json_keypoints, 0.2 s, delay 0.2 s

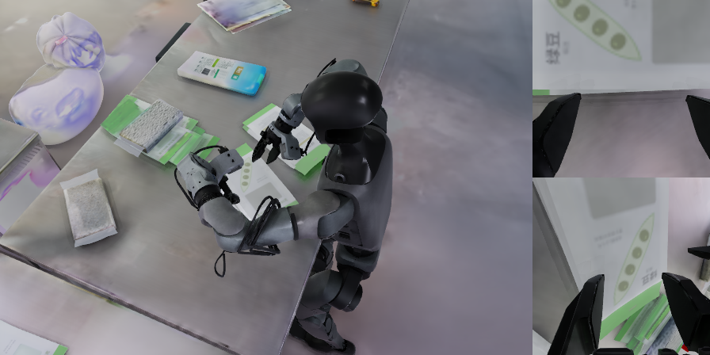R 236 -44 118, 31 51 -80, 54 60 59, 45. L 276 72 104, -26 -41 -88, -84 55 -1, 81. Camera -53 554 950, 25 -53 -81, -91 -42 0
{"right": {"points": [198.4, -104.3, 214.9, 218.4, -63.3, 99.2, 253.5, -23.8, 137.8]}, "left": {"points": [306.8, 120.5, 209.2, 233.9, 99.3, 103.5, 318.3, 43.8, 104.6]}}

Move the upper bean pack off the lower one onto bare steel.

{"right": {"points": [189.4, -107.4, 215.0, 212.2, -66.2, 99.9, 243.8, -24.7, 139.7]}, "left": {"points": [309.6, 118.5, 214.6, 237.6, 96.4, 108.3, 322.9, 41.5, 110.3]}}
